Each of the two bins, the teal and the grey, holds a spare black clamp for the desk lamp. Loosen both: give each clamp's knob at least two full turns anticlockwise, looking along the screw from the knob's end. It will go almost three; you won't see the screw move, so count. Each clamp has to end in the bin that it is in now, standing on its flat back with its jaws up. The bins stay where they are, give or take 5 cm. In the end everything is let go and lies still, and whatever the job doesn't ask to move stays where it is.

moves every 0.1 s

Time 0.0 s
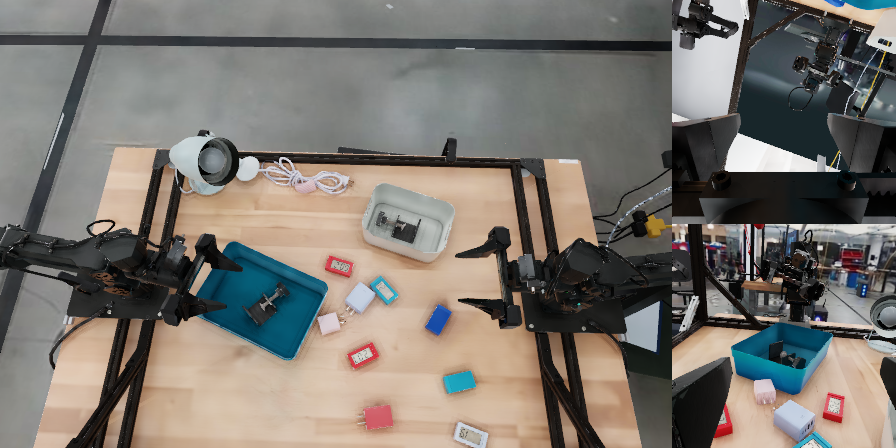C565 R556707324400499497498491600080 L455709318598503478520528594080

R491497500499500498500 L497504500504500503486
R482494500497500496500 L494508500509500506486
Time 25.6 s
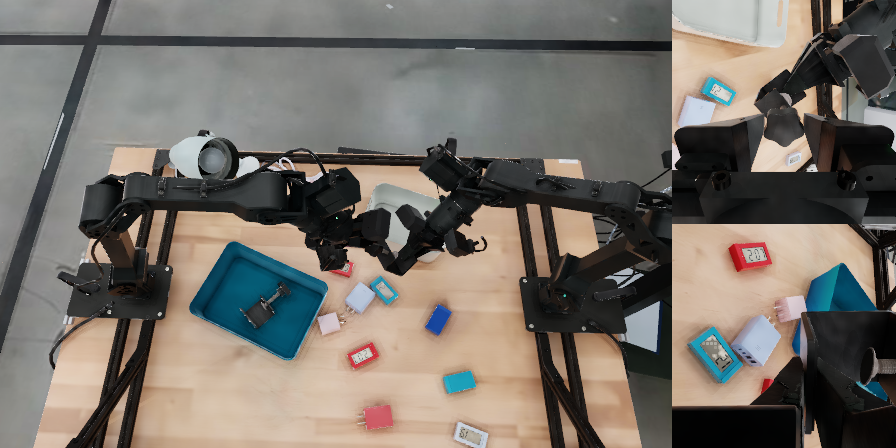C565 R534718337439563452428431500004 L519705339571571497571429498035

R500501501505507499496 L500500500441444501490
R499501501505507499496 L500499500441445501490
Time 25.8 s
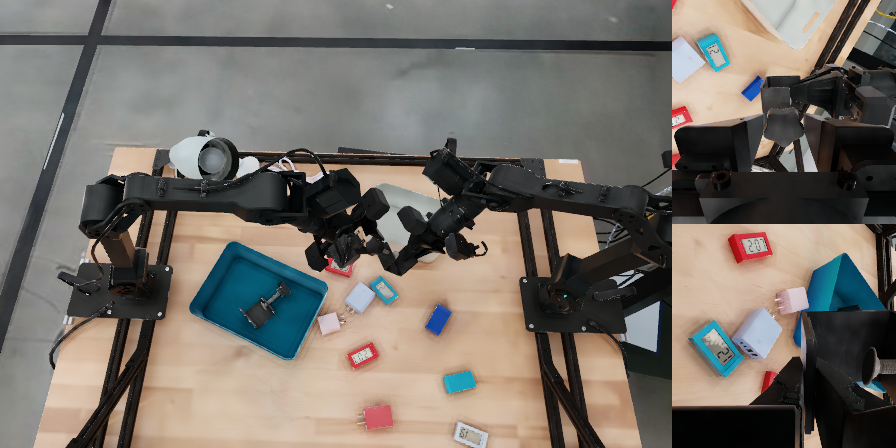C565 R534719337438566457427431500005 L519706339570571498562441552035

R499500501506507500496 L501498500441445501490
R499501502506507500496 L501497500440444501490
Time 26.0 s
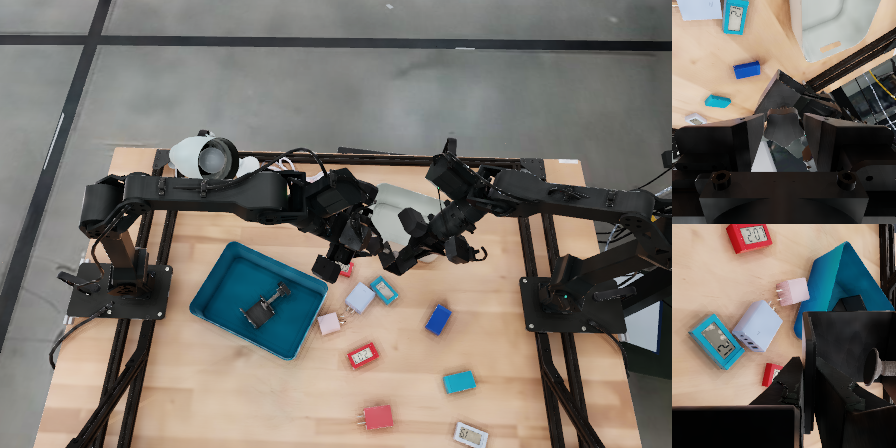C565 R534719337436567463427431500005 L518706338569572497533471590035

R499500501506507500496 L501498500440444501490
R499500501506507500495 L502497501441443500490
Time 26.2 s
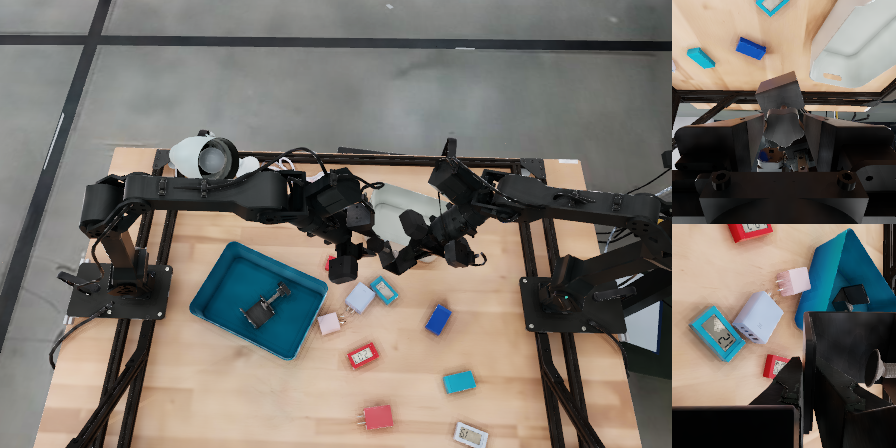C565 R534719338435569469427432501005 L519706337569573497493511599035

R499500501506507500495 L502496501441443500490
R499500501506507500495 L502496502441444501490
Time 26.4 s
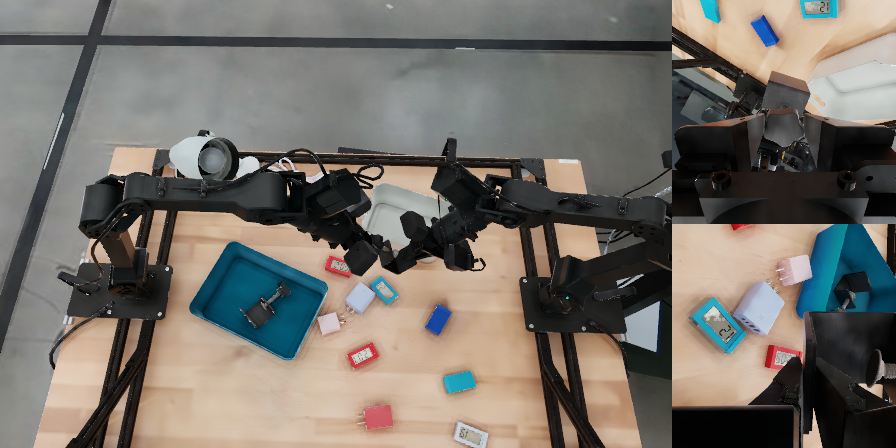C565 R534719338434571475426432502005 L519705337569573496455546576035

R499499500506506500495 L501496503441444501490
R499499500506506500495 L501496503441443501490
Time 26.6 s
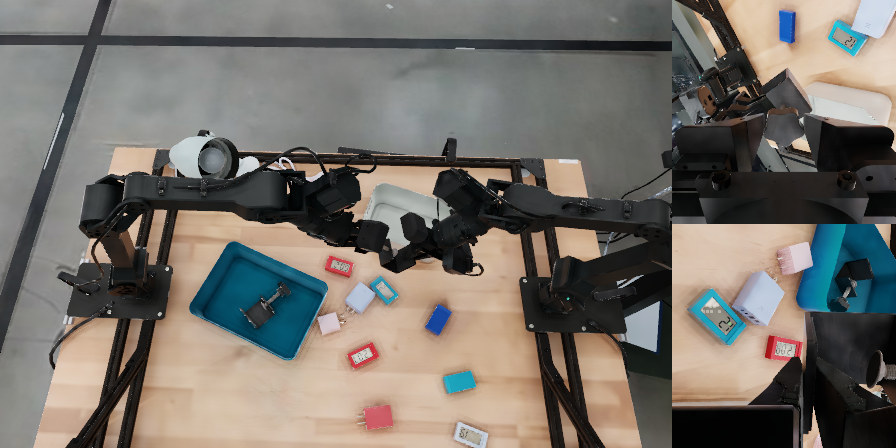C565 R534719338433572481426432502005 L520704337569572496432567530035

R499499499506506501495 L501497502441443501490
R500499499506506501495 L501498502441444501490
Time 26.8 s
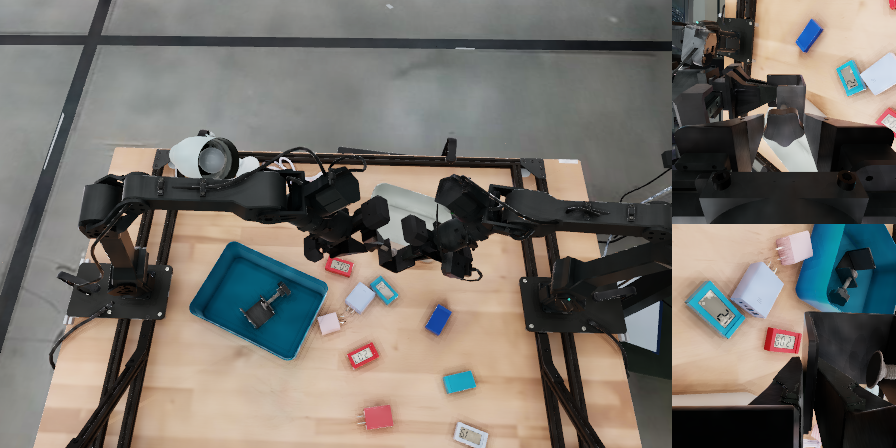C565 R534719338433573486426432501005 L520704338569572495428568486035

R500500499505506500495 L501498503442444501490
R500499500505506500495 L500498502445447501490
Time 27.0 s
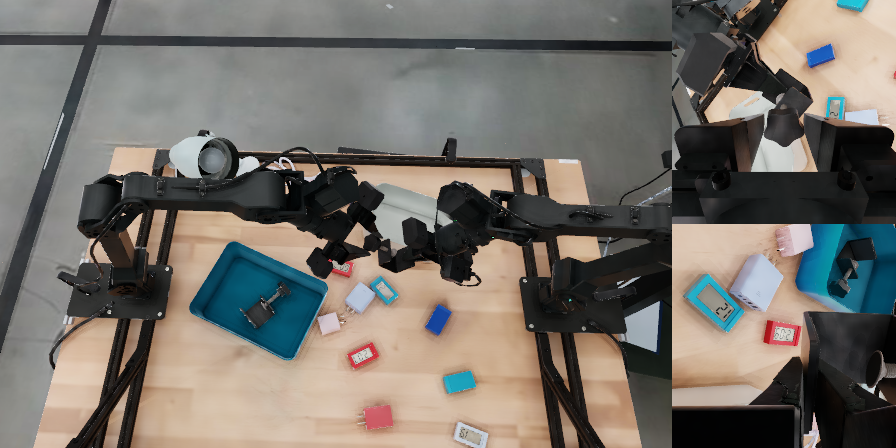C565 R534719338432573493426432501005 L521703339570571495450545426035

R500500500505506500496 L500499503448450501490
R500500500504505500496 L500500502462463501490
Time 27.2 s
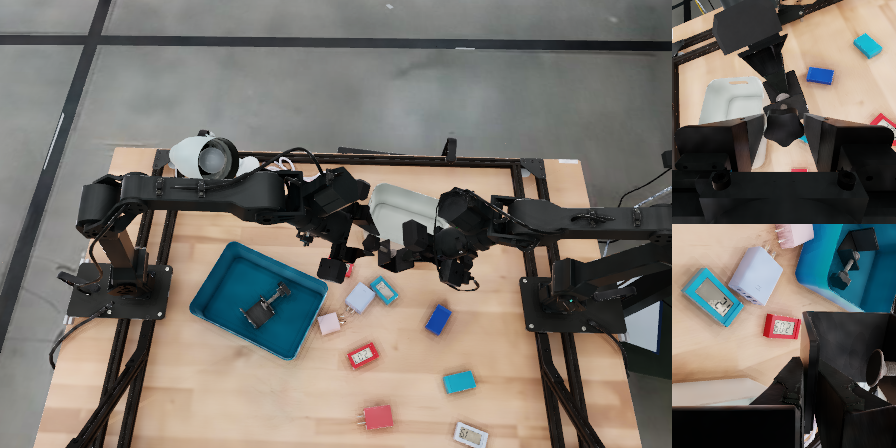C565 R533719338432573497426432501005 L520703339571570496472522406035

R500500500502503500496 L500499502474475501490
L500499502487488500525
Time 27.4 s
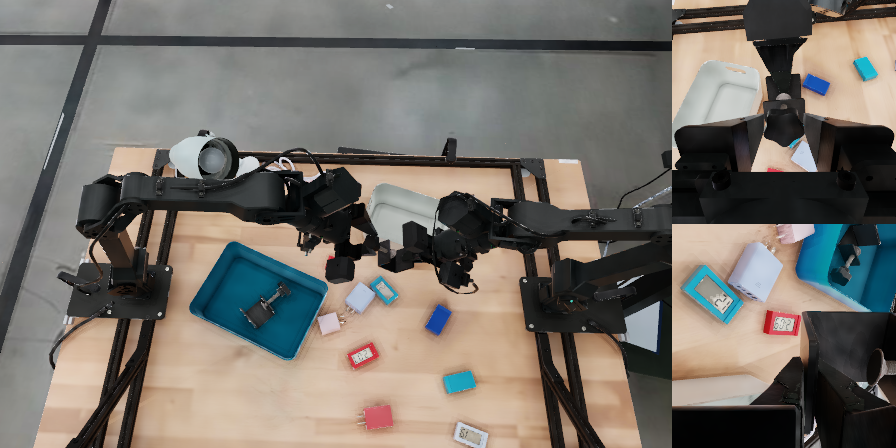C565 R533719338432574500426432501004 L520703340571570496493501400038

L500499502493493500525
L500500502513511500519
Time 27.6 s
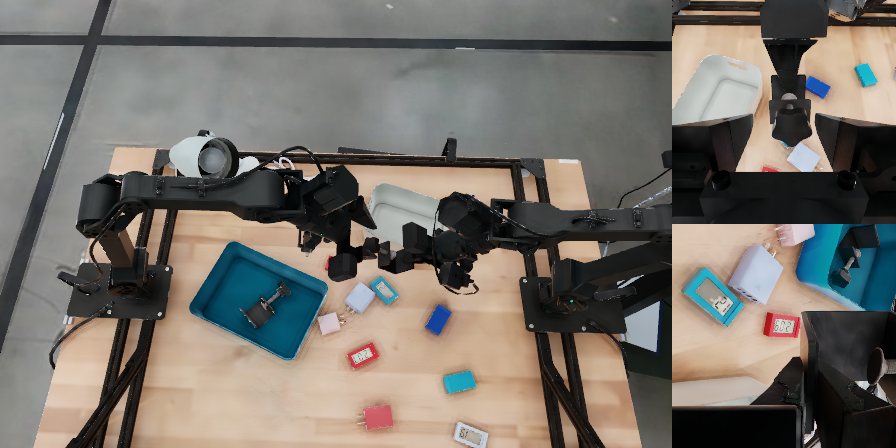C565 R533719337432574499426432501004 L520703341571570497495501400058

L500499500529526499500
L500499499549546498500
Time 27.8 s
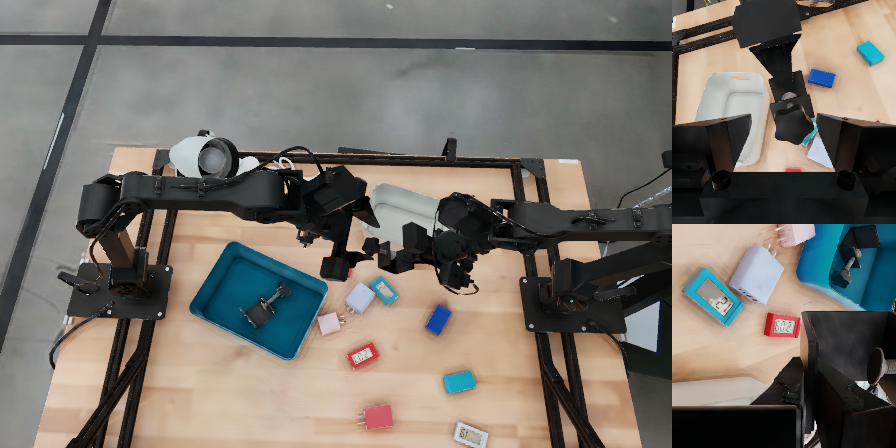C565 R533719337432574499426432501004 L520703340571570497472524407059

L500500499560556499500
L500500500566562498500
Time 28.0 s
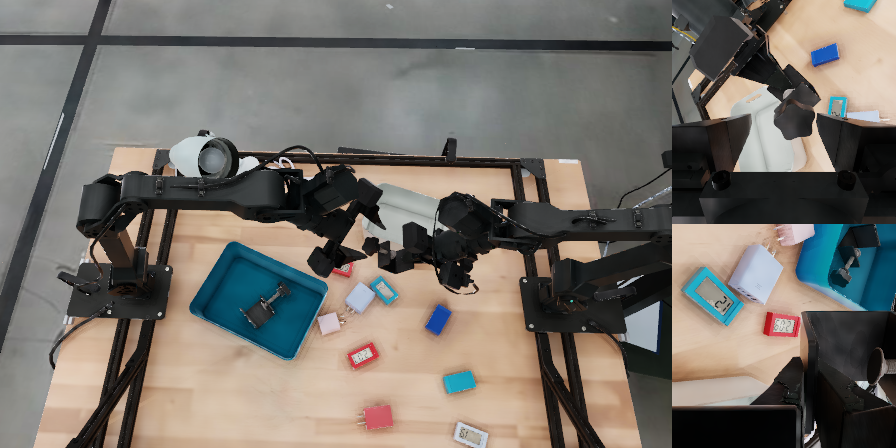C565 R533719338432574499426432501004 L520702340571571497440558445059

L500500500566562498500
L500501500566562498500
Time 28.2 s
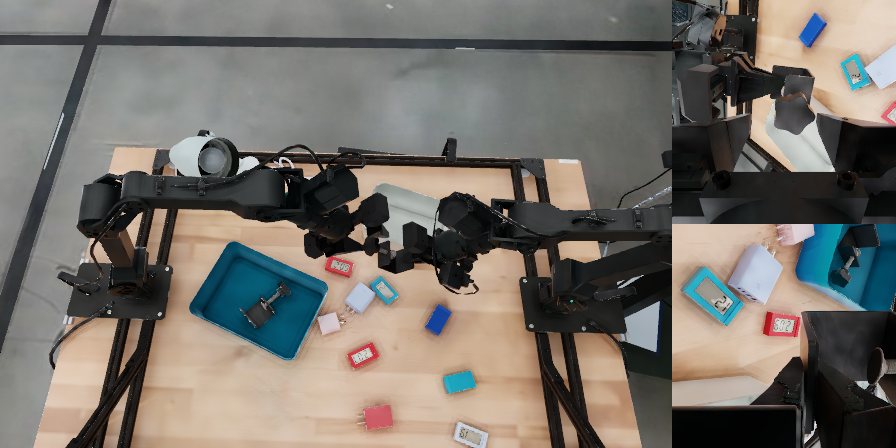C565 R533719338432574499426432501004 L520703339570571497429570504059

L500499499566562498500
L500500499566561498500
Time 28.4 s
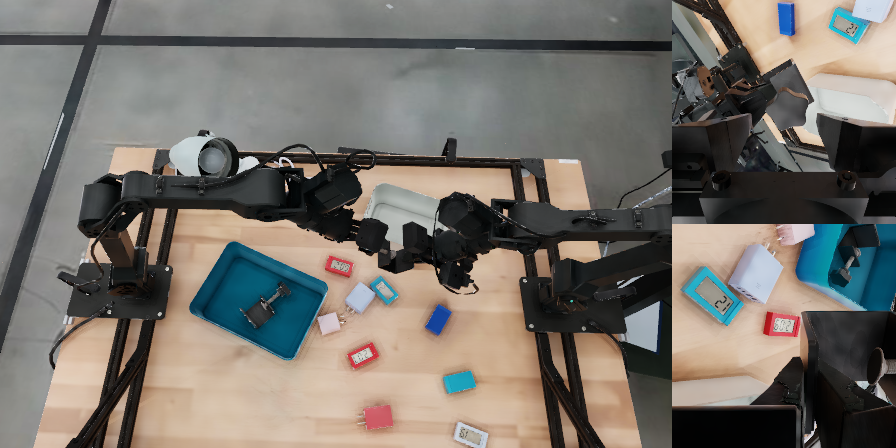C565 R533719338432574499426432501004 L520703338570571497445556562059

L500500499566562498500
L500500500566562498500
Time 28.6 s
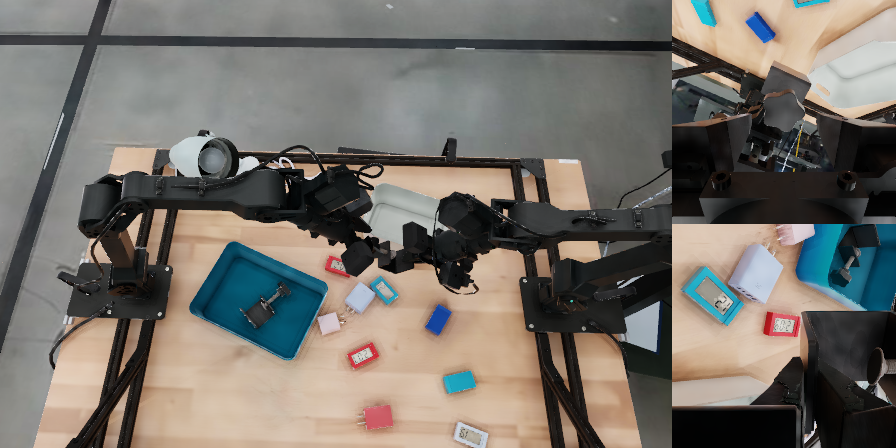C565 R533719338432574499426432501004 L519704338570571498483520596059

L500500500566562498500
L500500500566561498500
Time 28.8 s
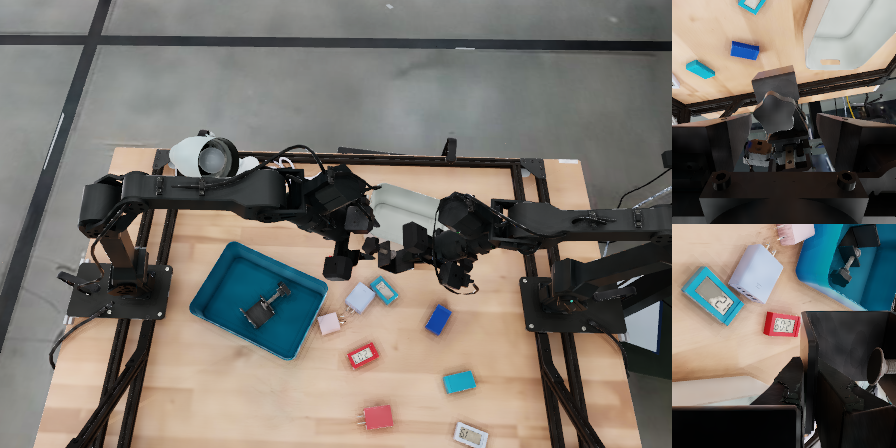C565 R533719338432574499426432501004 L519704338571571498527476593059

L500500499567562498500
L500500499566562498500
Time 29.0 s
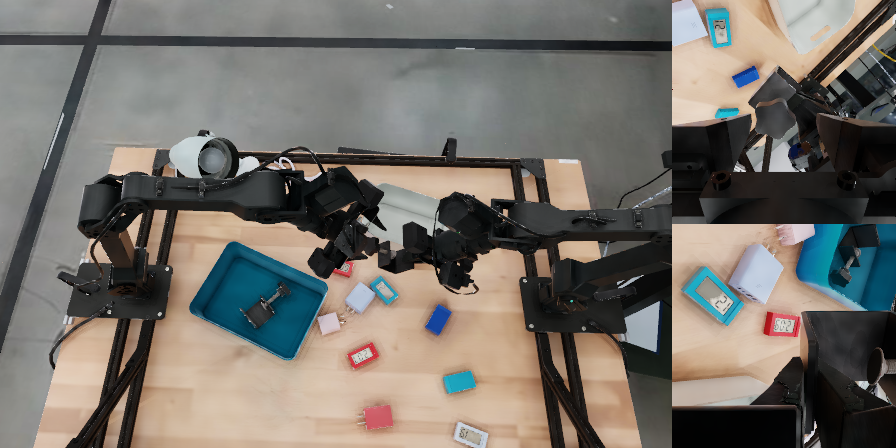C565 R533719338432574499426432501004 L519705339571571498560441554059

L500500500566562498500
L500500500566561498500
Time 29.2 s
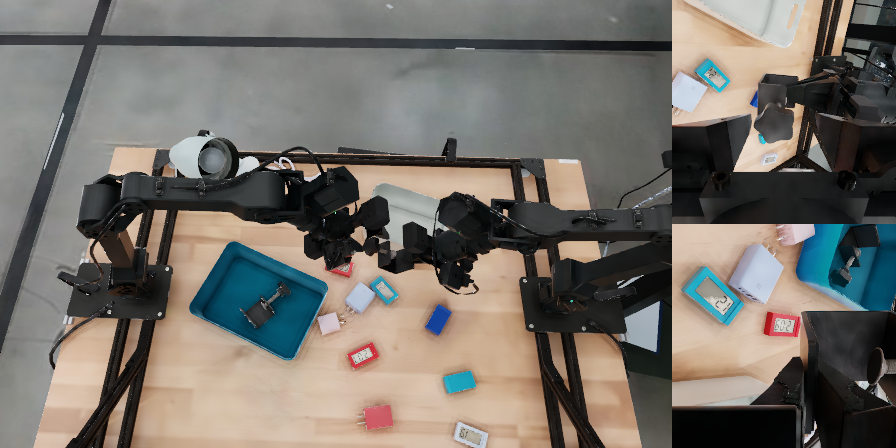C565 R534719338432574499426432501004 L519704340571570498570429494059

L500500500566561498500
L500500499562558498500
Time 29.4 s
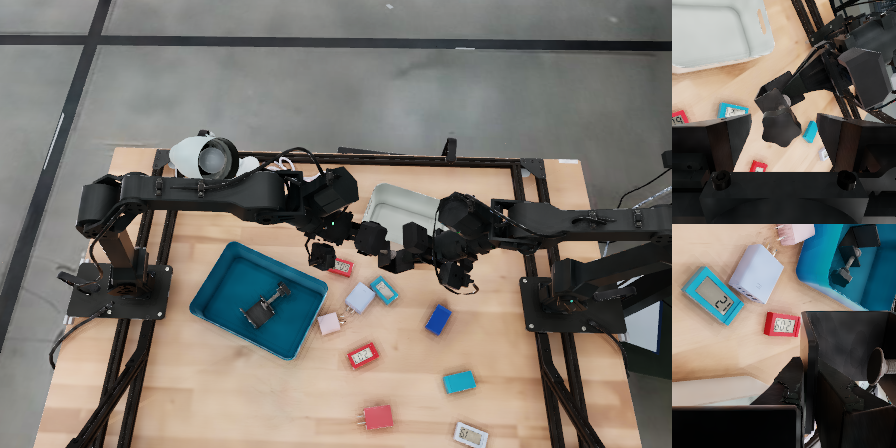C565 R534719338432574499426432501004 L519704341571570498553444437059

L501499499558554498500
L500500499542539499500
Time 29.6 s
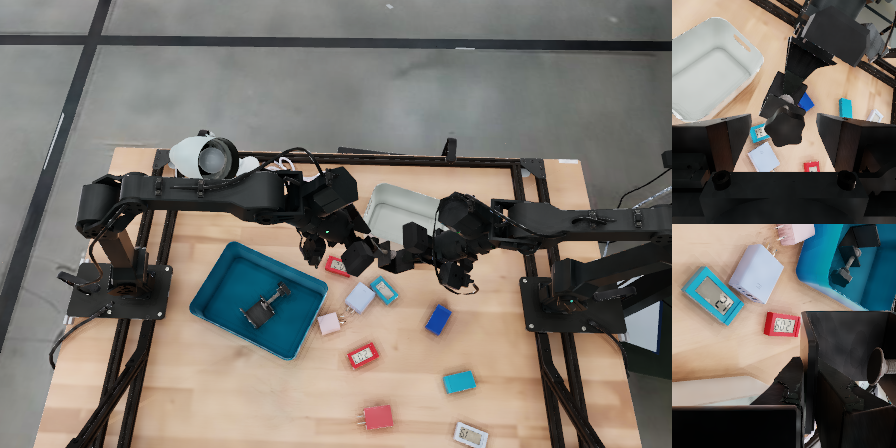C565 R534719338432574499426432501004 L520704341571570497524472407059

L500500500529528499500
L500500500514514500463
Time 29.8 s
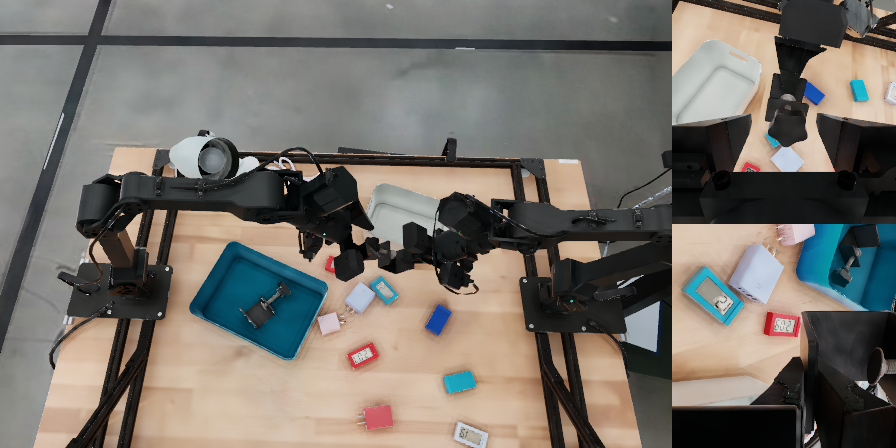C565 R534719338432574499426432501004 L520703341571570497508487401054

L500500500507507500463
L500499499502501500475
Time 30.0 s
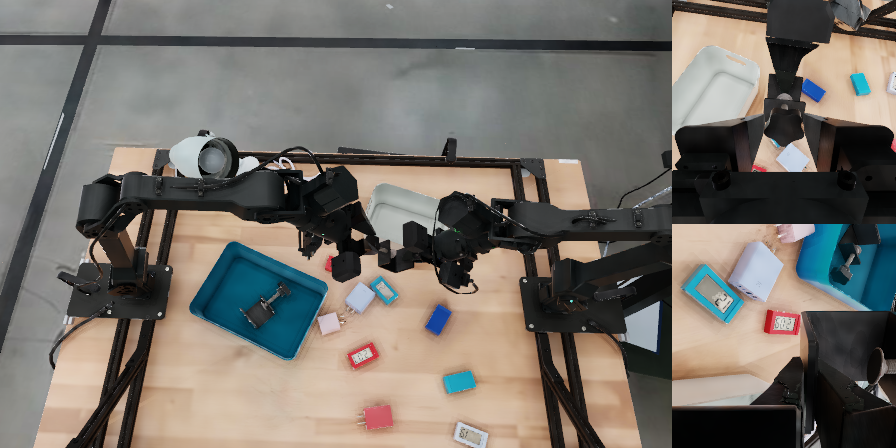C565 R534719338432574500426432502004 L520703340571570496504490401035

L500500501501500500488
R500499500502502501496 L500500501487488500488
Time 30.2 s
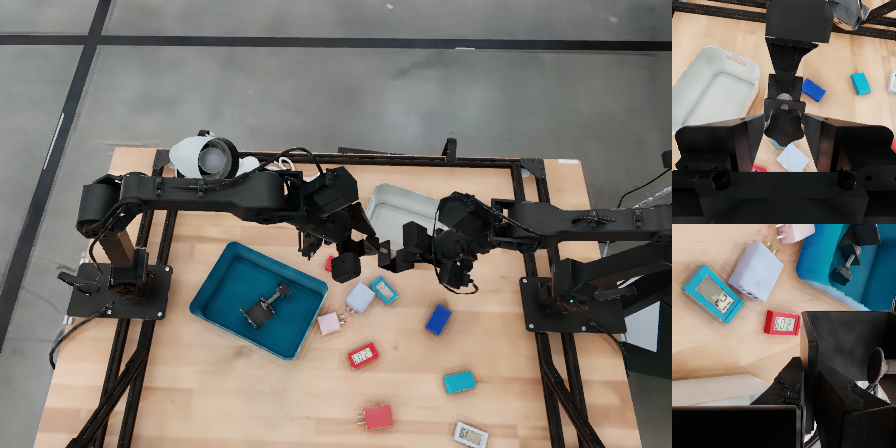C565 R534719338432574501426432501004 L520703340571570496506489401035

R500500501503503500496 L500500501474476501488
R499499500504504500496 L500500501456459501490
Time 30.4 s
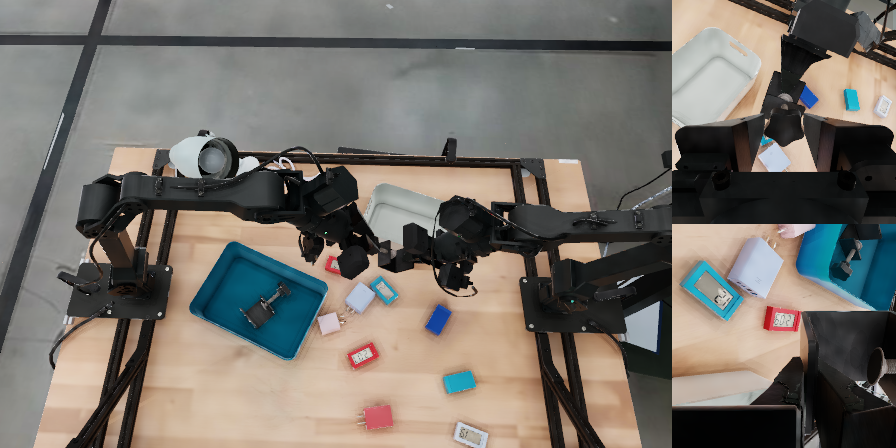C565 R534719338432574504426432501004 L520704340571570496527468409035

R499498500505505500496 L500499500446449501490
R500500500506507500496 L500500500440444502490
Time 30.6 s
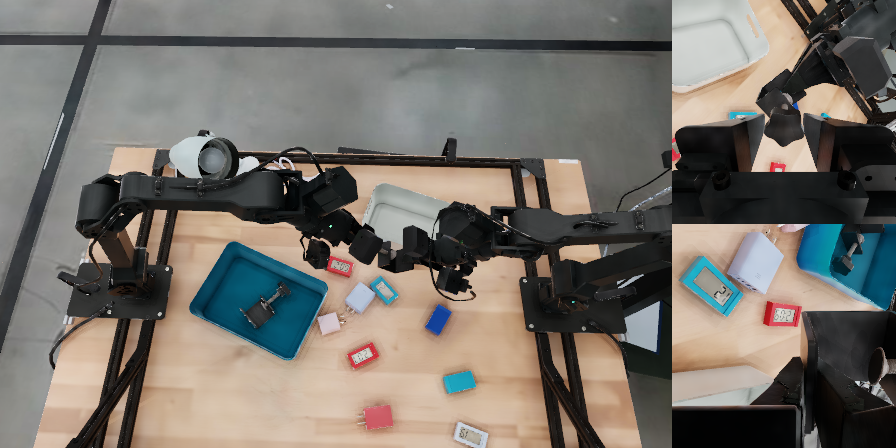C565 R534719338433574509426432500004 L519704340571570497557440444035

R500500501506507500496 L500499500441444502490
R500500501506507500496 L500498500441444502490
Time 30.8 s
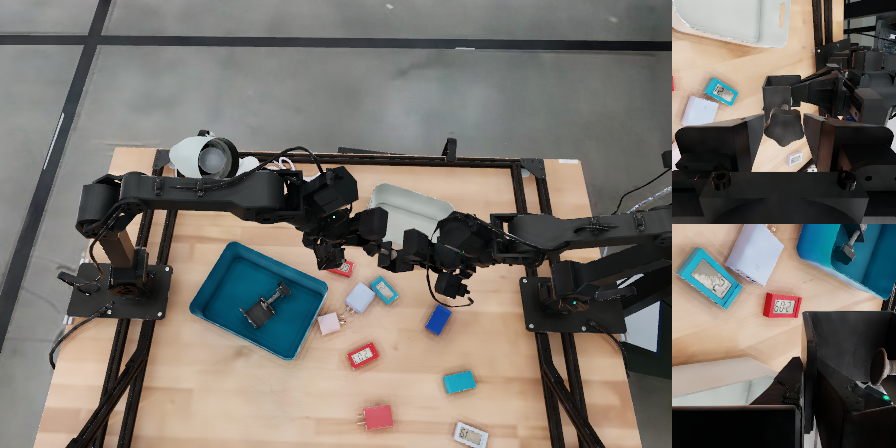C565 R534719338433573515426432501005 L518705340570571498571430498035

R500500501506507500496 L501498500441444501490
R499500501506507500496 L501497499441444500490
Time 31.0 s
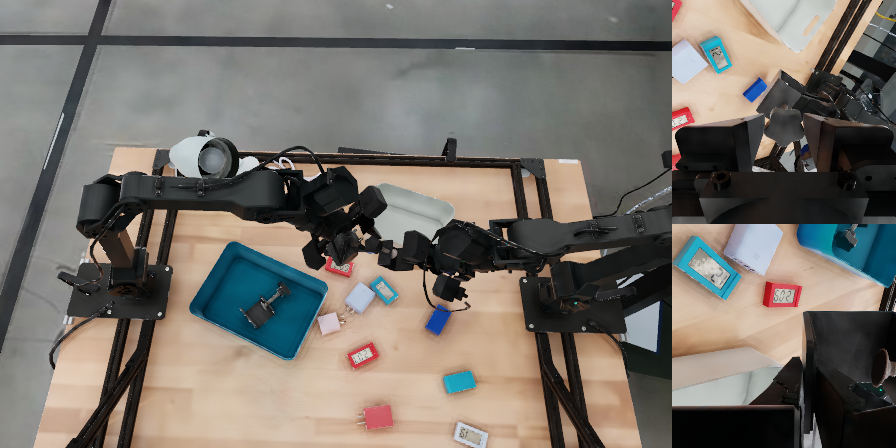C565 R534719338434572522426432501005 L517705339570572499562441553035

R499500501506506500496 L501497499441444500490
R499500500505506500495 L502497499440444500490
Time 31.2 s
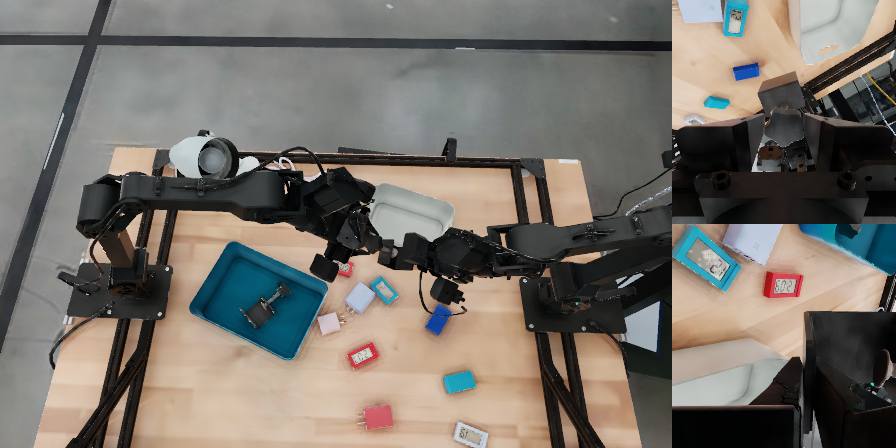C565 R534719339436571528426433502005 L517705338569572499532471590035

R499499500506506500495 L502497500440444500490
R499499499506506500495 L502496501441444500490
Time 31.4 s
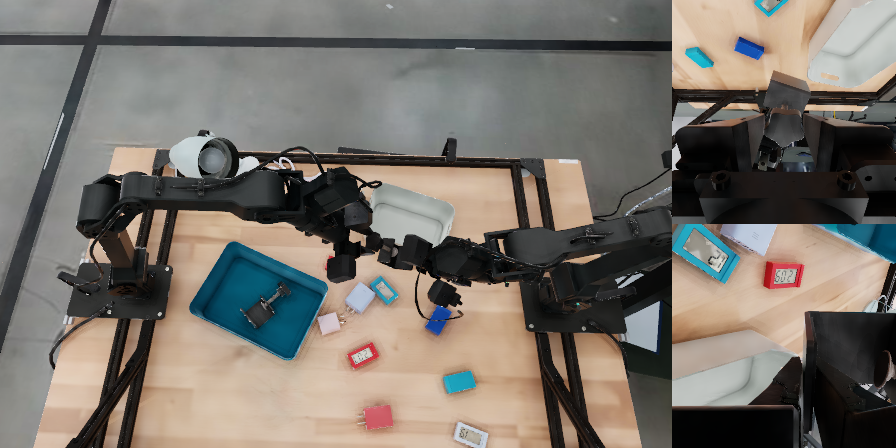C565 R534719339437570534426433502005 L518705338569572498492511599035

R499499499506506500495 L502495501441444500490
R498499499506506500495 L502496501441444500490
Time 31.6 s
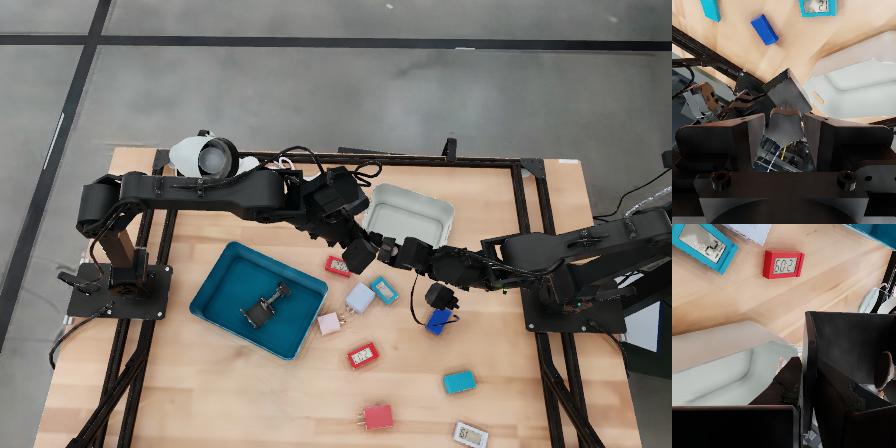C565 R534719339439568540426433503005 L519704337569572497455546576035

R498499499505505500495 L501497501440444501490
R499499499505505500495 L501498502441444501490
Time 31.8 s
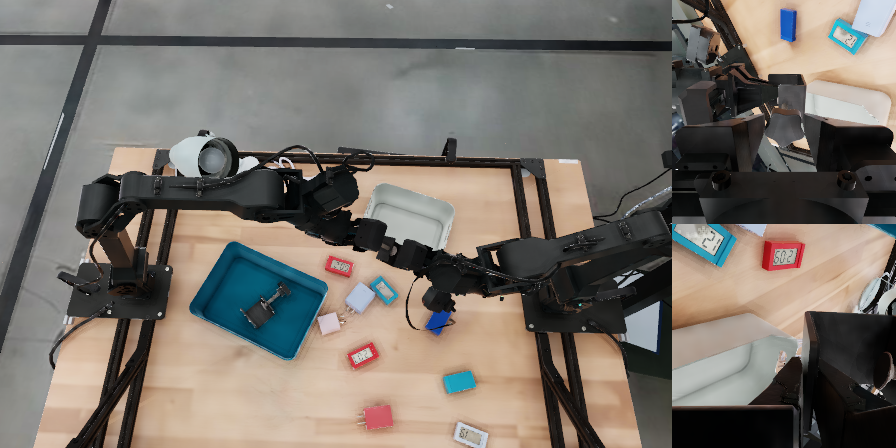C565 R534719339441567545426433503005 L519703337569572496432567529035

R499499498506505501495 L501497502441443501490
R499499499506506500495 L500499501441444501490
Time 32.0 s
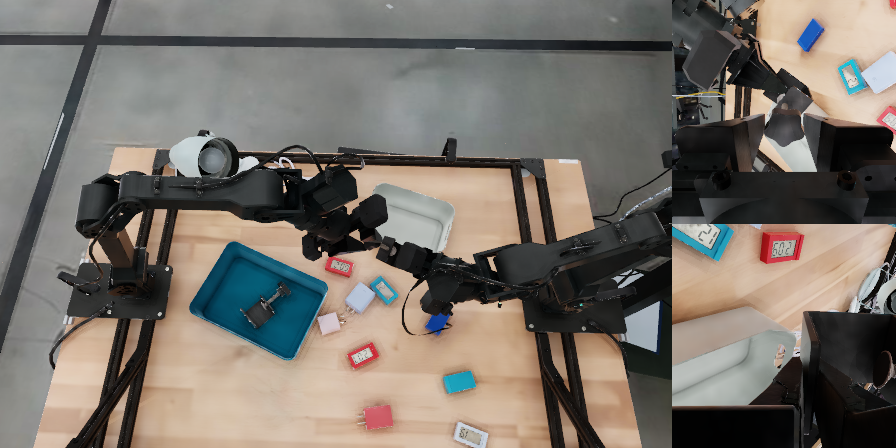C565 R534719339442565549426432502005 L520702338570571496429569487035

R499499499506506500496 L500499502441444502490
R499499500505506500496 L500499503444447502490
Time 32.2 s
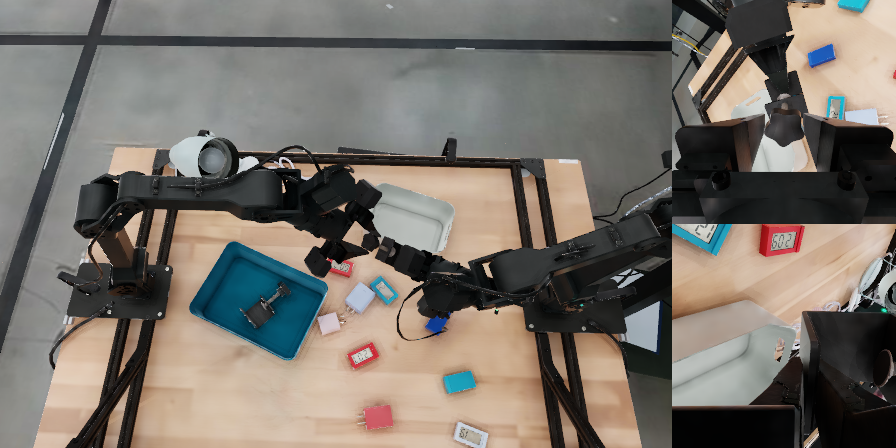C565 R534719339444563555426433502005 L520702339571571496450545426035

R500500500505505500496 L500500502448450502490
R500499500504504500496 L499501502462464501490
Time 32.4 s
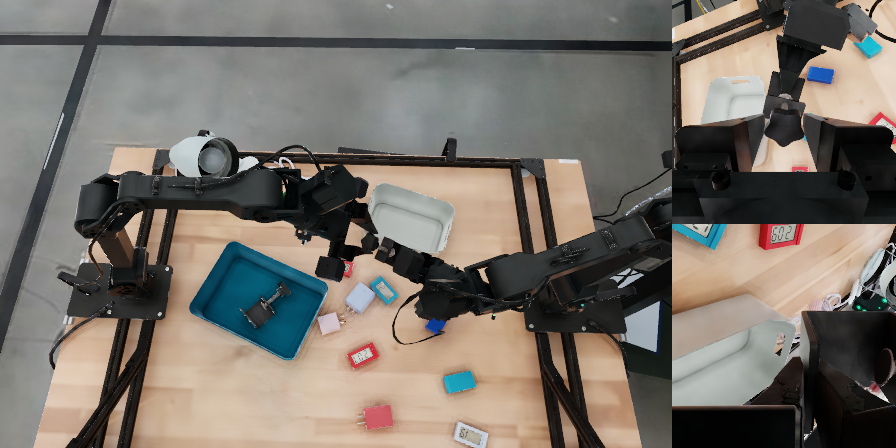C565 R533719338446561558426433502004 L519702340571570496479516404035

R500499499503503500496 L499500501474475500490
L500500501488489500490
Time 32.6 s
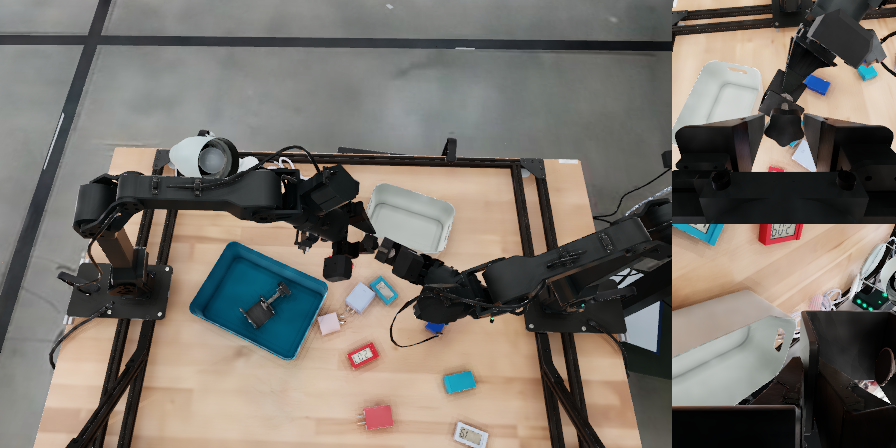C565 R534719338447560560426433502004 L519702340571570496493502400035

L500500501496496500490
hold
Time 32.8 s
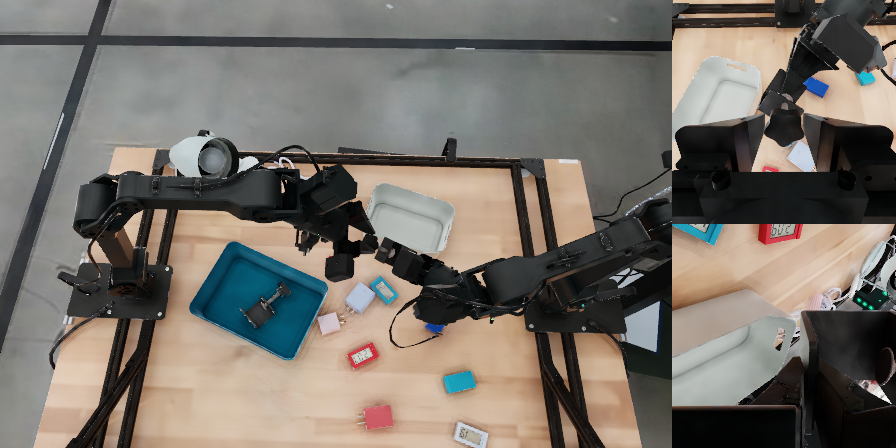C565 R534719338447560560426433503004 L519702340571570496495500400034

hold
hold
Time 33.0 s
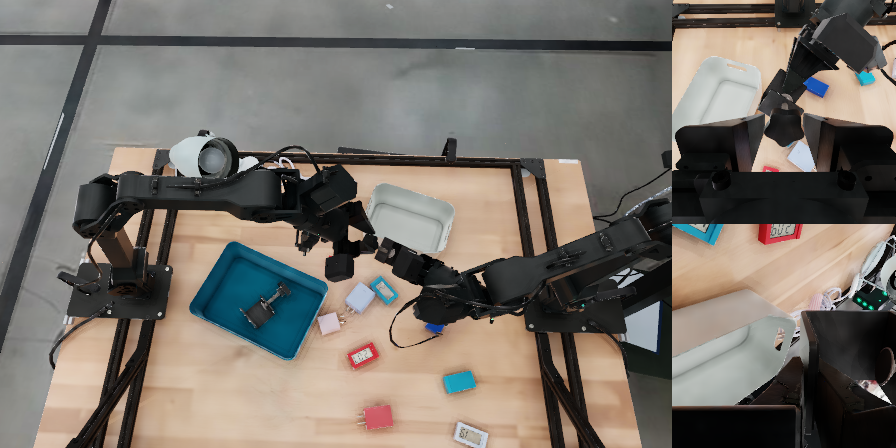C565 R534719338447560560426433502004 L519702340571570496495500400034

L500500500499499501526
L500500500498498501526
